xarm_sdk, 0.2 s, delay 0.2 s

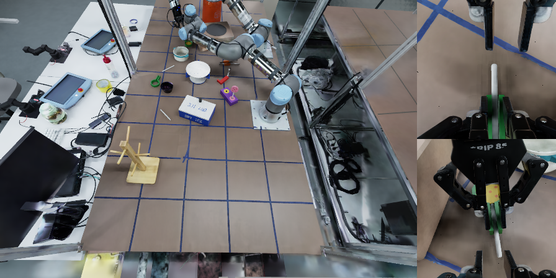R 679 -470 65, -34 56 -75, 89 44 -8, 27. L 652 -404 35, 20 -34 -92, -86 -51 0, 20. Camera 467 1124 1014, -4 -47 -88, -100 -2 5
right.set_servo_cartesian([679.1, -469.6, 65.5, -173.9, -40.7, 112.3])
right.set_gripper_position(259)
left.set_servo_cartesian([651.5, -404.4, 34.5, -179.9, -23.4, -59.5])
left.set_gripper_position(193)

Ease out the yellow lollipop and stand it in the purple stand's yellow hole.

right.set_servo_cartesian([682.7, -464.8, 44.7, -179.6, -45.0, 120.6])
right.set_gripper_position(254)
left.set_gripper_position(0)
